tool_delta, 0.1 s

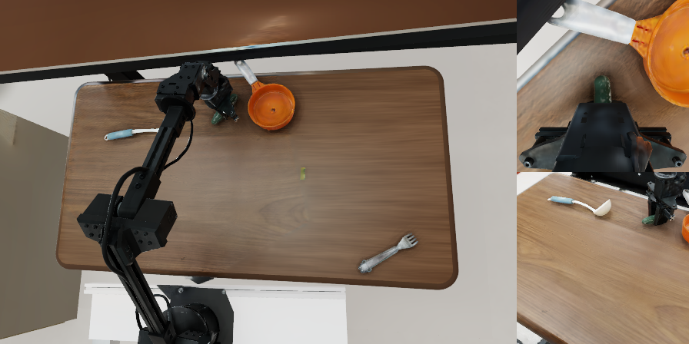R -204 696 272, 2 100 0, 74 -1 -67, 17. Camera 711, -18 96 20, 98 19 0

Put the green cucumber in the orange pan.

R501499498501500500483
